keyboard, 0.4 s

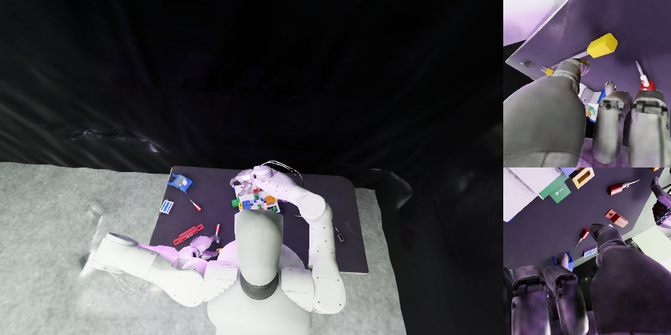R -50 1166 586, -34 90 -29, 51 -9 -86, 49, tips -44 -65 202, -40 -123 200, -18 -75 99, 1 -78 91, 19 -87 80. L -150 1267 303, 47 88 4, -8 0 100, 35, tips -45 74 198, -44 120 199, -17 75 101, 3 76 93, 21 82 84. Camera 1324, 2 85 53, 100 -2 0

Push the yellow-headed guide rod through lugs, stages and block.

R> z2 L> a2 f2 s6 x1
